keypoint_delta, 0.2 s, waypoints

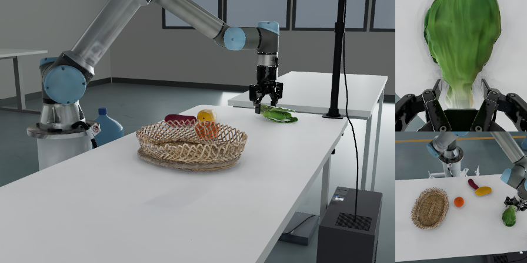R 249 338 1669, 0 100 0, -84 0 -55, 72. Camera 363, 0 24 97, 100 0 0

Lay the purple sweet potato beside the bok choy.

R500497500496500497504500502
